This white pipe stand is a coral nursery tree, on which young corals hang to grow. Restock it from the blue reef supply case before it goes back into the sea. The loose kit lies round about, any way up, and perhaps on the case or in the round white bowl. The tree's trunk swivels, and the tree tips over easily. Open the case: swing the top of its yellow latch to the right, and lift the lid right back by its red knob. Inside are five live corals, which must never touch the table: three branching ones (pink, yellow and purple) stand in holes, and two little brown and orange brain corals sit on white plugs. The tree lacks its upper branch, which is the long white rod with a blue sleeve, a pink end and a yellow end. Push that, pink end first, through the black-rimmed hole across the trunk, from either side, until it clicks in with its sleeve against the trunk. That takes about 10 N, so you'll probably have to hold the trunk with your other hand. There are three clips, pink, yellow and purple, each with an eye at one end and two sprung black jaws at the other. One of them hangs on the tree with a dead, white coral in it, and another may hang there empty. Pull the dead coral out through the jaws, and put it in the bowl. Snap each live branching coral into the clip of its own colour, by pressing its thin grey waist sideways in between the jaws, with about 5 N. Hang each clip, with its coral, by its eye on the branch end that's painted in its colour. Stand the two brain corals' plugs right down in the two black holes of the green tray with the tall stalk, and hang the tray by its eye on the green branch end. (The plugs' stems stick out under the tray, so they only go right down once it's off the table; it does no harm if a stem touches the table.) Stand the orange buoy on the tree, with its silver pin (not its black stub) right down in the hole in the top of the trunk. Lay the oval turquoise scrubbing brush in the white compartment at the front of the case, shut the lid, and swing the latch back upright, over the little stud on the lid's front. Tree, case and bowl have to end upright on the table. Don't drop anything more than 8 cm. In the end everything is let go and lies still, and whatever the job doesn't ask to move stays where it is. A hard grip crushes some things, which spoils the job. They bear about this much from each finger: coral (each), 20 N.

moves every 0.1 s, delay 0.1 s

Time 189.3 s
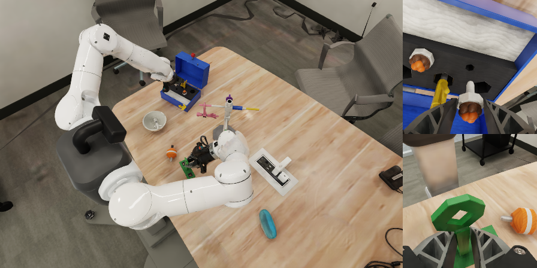C560 R482760358422561488487503599014e524670305 L465763489515587548405500530026e407649434

R499498503499503501500
R499498503499504500500
R499499503500504500500
R499498503500503500500
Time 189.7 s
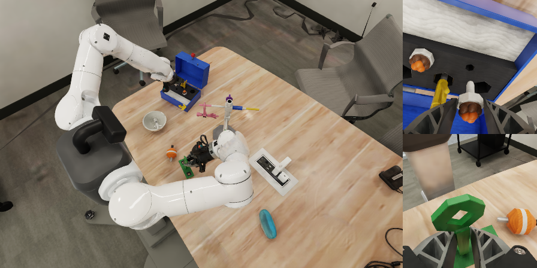C560 R481760359421561491491504600014e524670305 L465763489515587548405500530026e407649434

R499498503499503500500e499494502
R498498503499503500500e499494502
R499499501
hold
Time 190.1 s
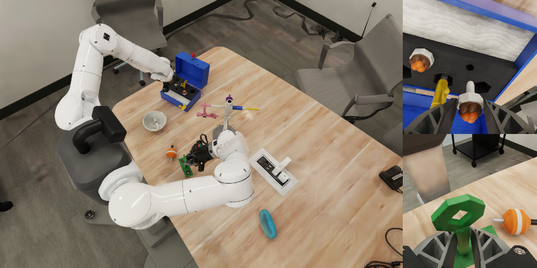C560 R480759360421560494495504600014e524669305 L465763489515587548405500530026e407648434

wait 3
L500495489499508501500
L500489478498516502500
L500488471498518503500
L500490469498518503500
